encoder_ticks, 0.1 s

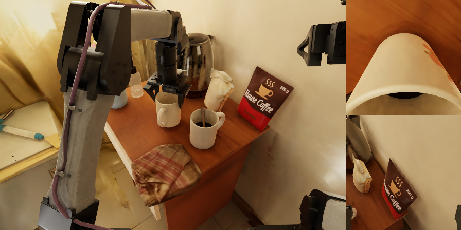R joints -20 49 60 -44 -17 -11, 272 -274 315, 85 1 -53, 1 -100 -1, 89. L joints -24 129 112 -75 0 -2, 390 53 88, -4 1 -100, -38 -92 1, 81. Camera -110 31 510, 72 1 -69, -1 -100 -3
1821,2601,2725,1542,1849,1925,89,1773,3517,3317,1197,2053,2029,81

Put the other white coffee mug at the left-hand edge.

1821,2601,2725,1542,1849,1925,90,1803,3428,3270,1196,2052,1898,40
